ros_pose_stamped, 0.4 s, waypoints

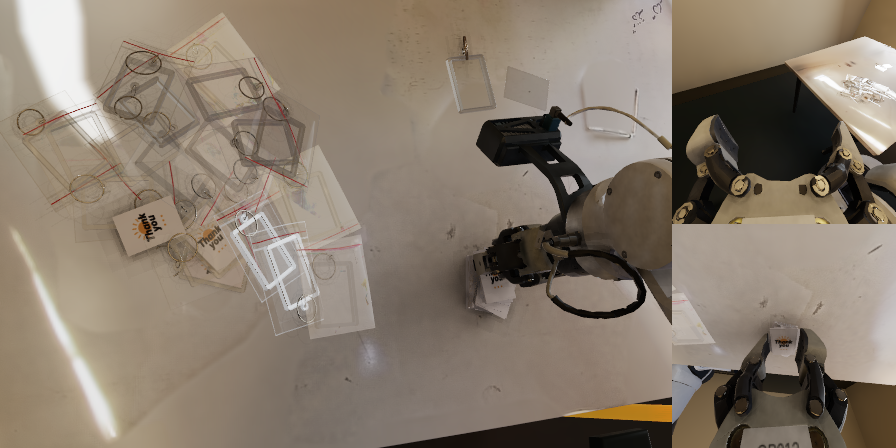R 393 -424 29, 0 4 -100, 14 -99 -4, 37. L 355 434 306, 88 -40 -26, -41 -91 1, 126. Camera 298 2 708, 18 -35 -92, -6 -94 35
right_pose: {position: {x: 0.3927, y: -0.4237, z: 0.0291}, orientation: {x: -0.997, y: -0.073, z: -0.004, w: 0.021}}
right_gripper: {position: 0.0367}
left_pose: {position: {x: 0.3550, y: 0.4342, z: 0.3064}, orientation: {x: 0.777, y: -0.165, z: 0.594, w: 0.131}}
left_gripper: {position: 0.1262}

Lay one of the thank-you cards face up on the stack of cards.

right_pose: {position: {x: 0.3940, y: -0.4230, z: 0.0313}, orientation: {x: -0.997, y: -0.073, z: -0.005, w: 0.022}}
right_gripper: {position: 0.0360}
